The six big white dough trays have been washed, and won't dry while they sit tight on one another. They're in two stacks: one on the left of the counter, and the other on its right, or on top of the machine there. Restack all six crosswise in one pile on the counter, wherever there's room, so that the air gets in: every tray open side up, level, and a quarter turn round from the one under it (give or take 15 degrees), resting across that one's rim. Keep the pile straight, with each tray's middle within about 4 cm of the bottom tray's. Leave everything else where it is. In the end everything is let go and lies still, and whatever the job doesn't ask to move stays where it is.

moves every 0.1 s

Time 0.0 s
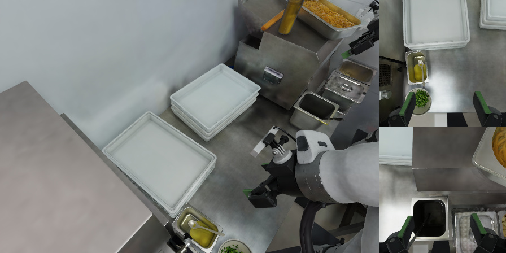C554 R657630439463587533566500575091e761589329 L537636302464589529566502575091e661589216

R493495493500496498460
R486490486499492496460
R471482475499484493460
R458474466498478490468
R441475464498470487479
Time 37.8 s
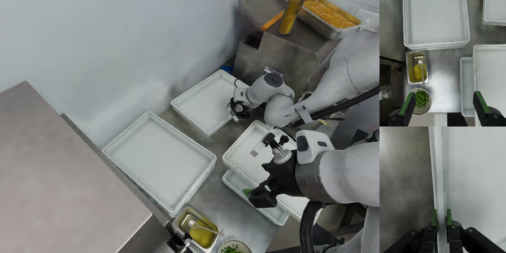C554 R554712422475593528436463568016e657589362 L537636302464589529566502575091e661589216

R520452459499495500490
R530449446498494499490
R541451436498494499490
R548455430497495499490
R555462428496496499490
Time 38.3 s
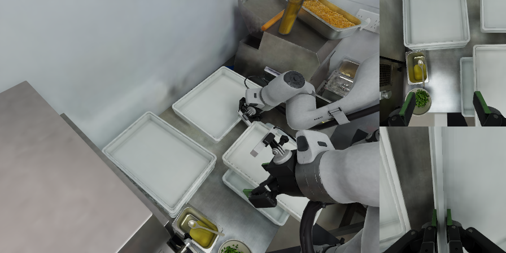C554 R561695403473592529432461562016e672576357 L537636302464589529566502575091e661589216

R558467427496497499490e576457529
R561474427495497499490e574463549
R561477428495498500490
R561479429494499500490
R559479429495499500490
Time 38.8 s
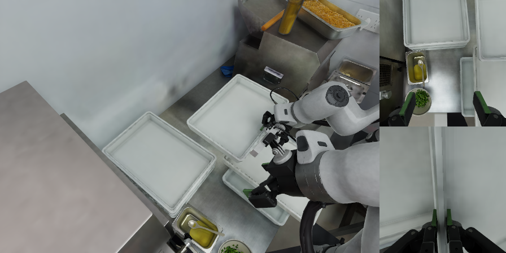C554 R580688377473592528430461560016e694565367 L537636302464589529566502575091e661589216

R558481430495500500490
R556482430497500501490
R554485432
R553488434
R552494436
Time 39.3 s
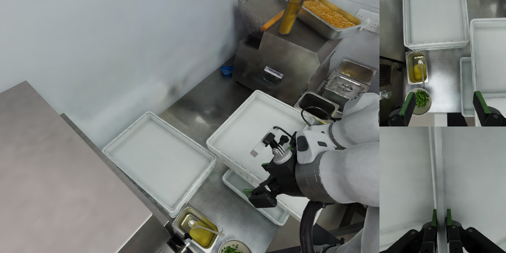C554 R601686349472593523430464561016e706563380 L537636302464589529566502575091e661589216

R551498438
R545506446
R539511453503501500490
R527521469503501500490
R518529480504502499490
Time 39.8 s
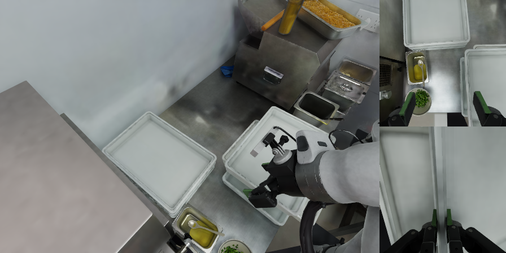C554 R617691328472593522430464561016e707563378 L537636302464589529566502575091e661589216

R507532491503502499490
R500532496503501500490
R496526498503501500490
R494519500503500501490
R493512500
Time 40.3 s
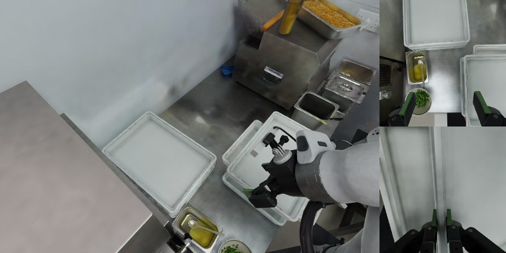C554 R619700326472593523430464562016e704563370 L537636302464589529566502575091e661589216

R494508501
R494506501
R494506502
R494506502
R494506502
R495506502
R496506502
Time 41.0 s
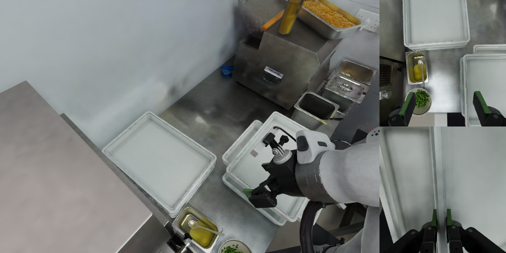C554 R618700326472593523430463562016e703563369 L537636302464589529566502575091e661589216

R500500500500500500490
hold
hold
hold
R501500500500500500529 L495503508499500499460
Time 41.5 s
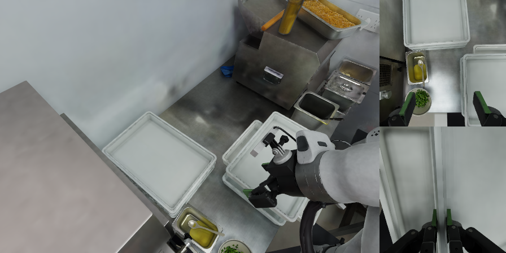C554 R618700326471593523431463562016e703563369 L537636302464589529566502575090e660588217

R501501500500500500529 L490506516498499498460
R501501500500500500529 L480512530496499496460
R501500501500500500519 L471517544494498495468
R503489500500500500509 L461523560492498492478
R505478498 L454527571490497491488
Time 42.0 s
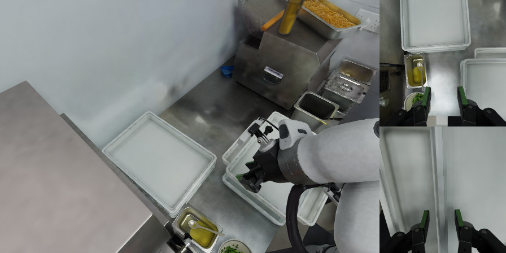C554 R618701326471593523431463562045e704563370 L532639311466591524565504576046e650578225

R509459499 L448531578490497489500
R515443502500501499500 L445533581490497489500
R525434516497504498500 L443533581490497489500
R534432529495505497500 L442533581490497489500
R543437548493507496500 L442532579489496490500
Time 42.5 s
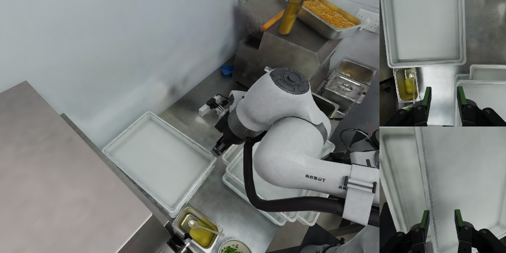C554 R619683329470592525435461565045e713565385 L516650336477596513564505576045e620563250

R551443561491507495500 L443532577488496490500
R556450569489508495500e594558603 L444531576488496490500
R559454571488508496500e602573593 L444530575488497490500
R559458572487508497500 L445529573489497491500
R559461570487507498500 L446528571489497492500
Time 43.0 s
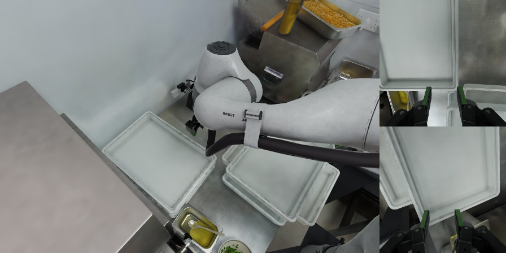C554 R632664355476595522445468578045e740580413 L500660361488599500564508577045e591569275

R558463569487506499500 L452525562490497493500
R557465566487506500500 L458521554492497494500
R555466565487506500500 L469513537494497496500
R553467564487506500500e575589493 L478506522496497498500
R550468564488505500500e565575479 L486500511497498500500
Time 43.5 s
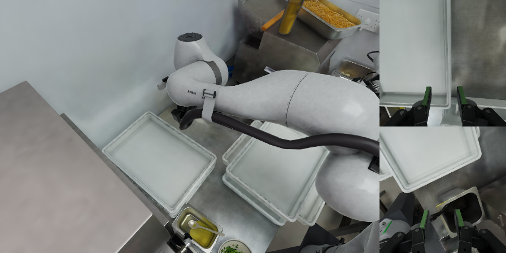C554 R647650383477596514458477588045e769608420 L490668376495600493563509577045e574583292

R546468565487505500500 L491497505
R542468566487505500500 L494496502
R539468566487504500500e532527467 L496497501
R535469566487503500500e523511469 L497500501
R533469569487503499500 L498502501
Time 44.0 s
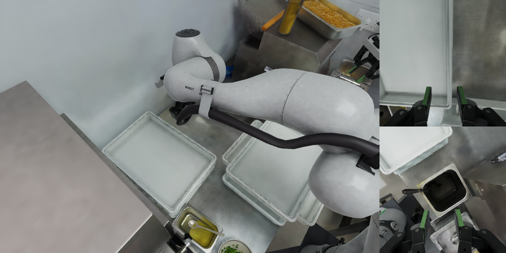C554 R660637411474596507471486594045e784622409 L489666377494599492562510578045e573585293

R530470568487503499500 L499503501
R526470567487503498500e499477486 L499502500
R519475558489502498500e494471492
R515479551492501497500
R510487530495499495500 L501498499
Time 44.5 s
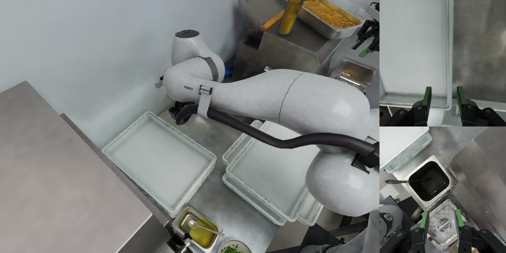C554 R668627436470595498480496598045e786619404 L488667377494599491562511578045e572586294

R507493514496497495500
R504498502497495495500
R504500496497495496500
R504501494497494496500
R504501494497494497500
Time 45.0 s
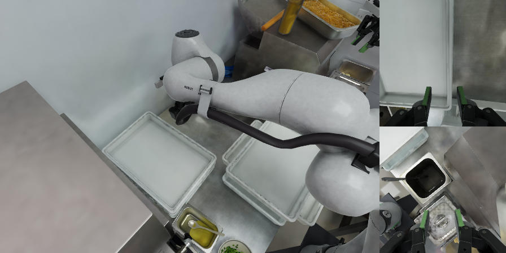C554 R669625439473596497480497598045e785615403 L488667377494599491562511578045e572586294

R503501494497495498500
R501500496498497499500
R500500497
hold
hold
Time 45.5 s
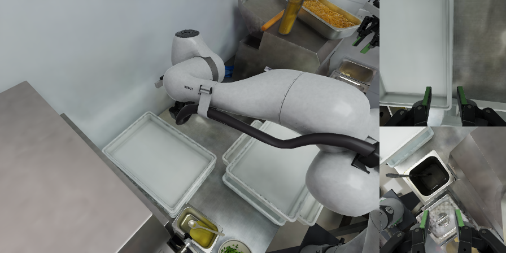C554 R669626437475597494476500597045e785614403 L488667377494599491562511578045e572586294

hold
hold
hold
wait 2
L497514503496500503500
L493527507493500506500
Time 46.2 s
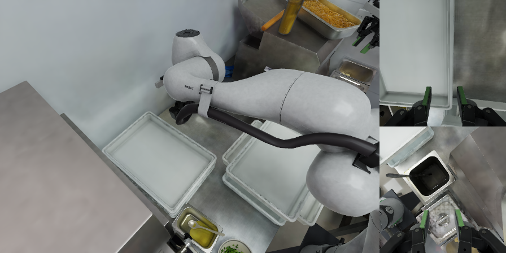C554 R669626437475597494476500597045e785614403 L488667376493599489562513578045e572587295

L487548513488499510500
L482565520485499513500
L480578523486499512500
L479584525489500511500
L478577518494500508500
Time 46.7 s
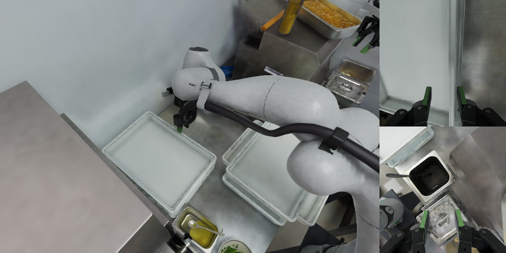C554 R669626437475597494476500597045e785614403 L487690379482594472559533573045e571596304

L477567511498500505500
L478547506501499504500
L480532505502499503500
L484518506502500503500
L487511508502500503500
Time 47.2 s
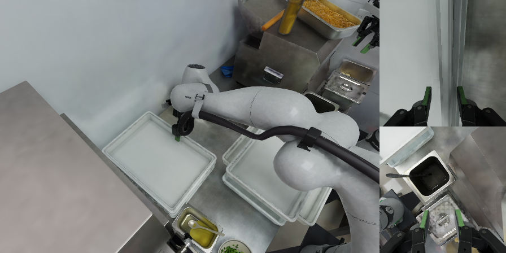C554 R669626437475597494476500597045e785614403 L484705378480593470558536573045e568604309

L489508509502500502500
L490507509502500502500
L490507509
L490508509
L490507509502500502460
L491507507502500502460
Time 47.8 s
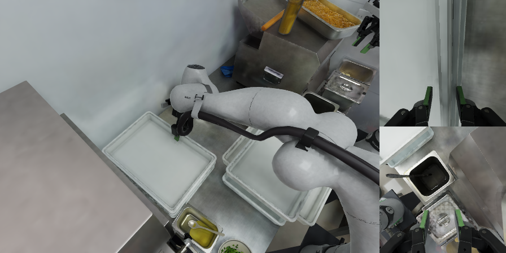C554 R669626437475597494477500597045e785614403 L482706380479593471558536573037e567605309

L493505505501500501460
L496502503501500501468
L498501501500500500479
L500501500500500500484
L500501500500500500484
L500501500500500500484
L500500500
L500498500
L500494500
L500489500
L500482500
L500474500
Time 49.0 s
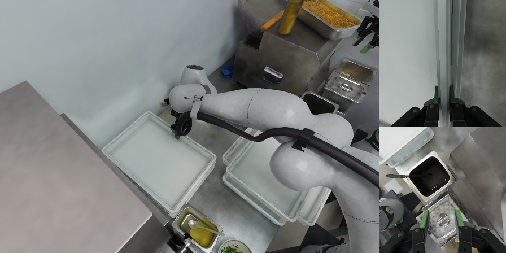C554 R669626437475597494477500597045e785615404 L481706381478593472557536574016e567607310

L500466499
L501459498
L503463496
L505467495
L507473493
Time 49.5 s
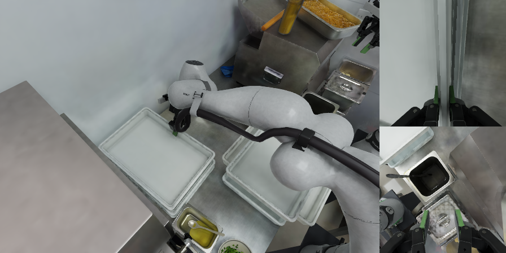C554 R669626437475597494477500597045e785615404 L479701382477593473556536575016e567606310

L508477492498501498490
L509478492498501498490
L509478492498501498490
L509480493498501498490
L508485495
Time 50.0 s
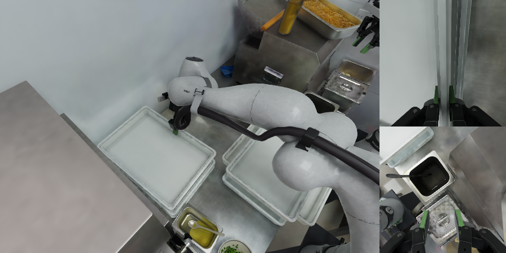C554 R669626437475597494477500597045e785615404 L480697381478593472556536574016e568605309

L507493497
L505500498
L503505498
L500505499
L498503500
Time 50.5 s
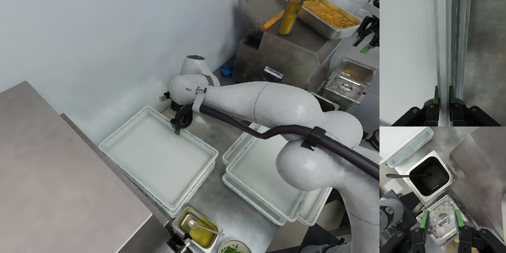C554 R669626437475597494477500597045e785615404 L482696380479593470557536573016e569603308

L497501502
L496499503
L496499503
L503494504
L511489505
L525480507
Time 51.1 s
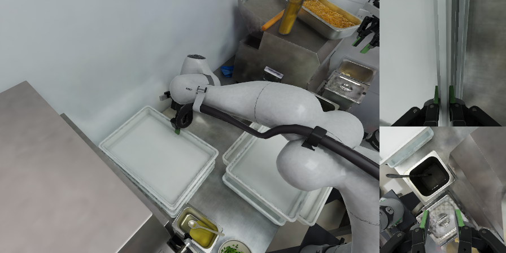C554 R669626437475597494477500597045e785615404 L482695381478593471558536573016e570601308

L538472508500499500490
L556465508500497500490
L568460505499496500490
L579459501499496500490
L584461497498496500490
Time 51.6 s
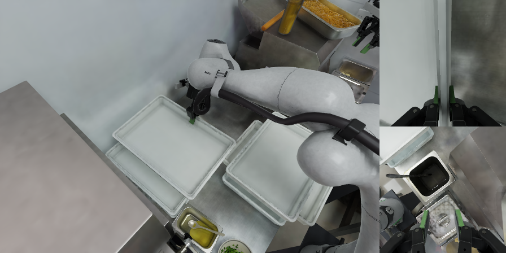C554 R669626437475597494477500597045e785615404 L502682387478594473558535574016e578592306

L587467492498496500490
L588473488498497500490
L589481484498497501490
L589486482
L589490480499498501490
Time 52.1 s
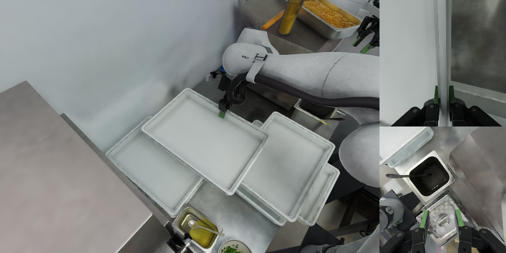C554 R669626437475597494477500597045e785615404 L534673387479594472558535573016e592579298

L589492479
L588494478499499501490
L587495478499500501490
L586497479
L585499480500500502490
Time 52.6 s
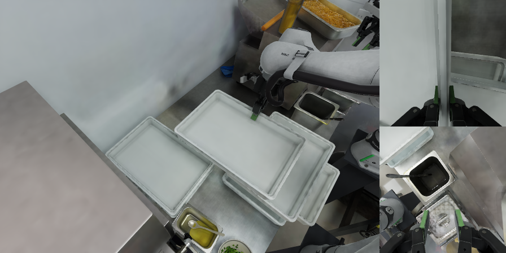C554 R669626437475597494477500597045e785615404 L567672382479594472560535572016e603571289

L584501480
L584502481500500502490
L582504482
L581506483501500501490
L572511485
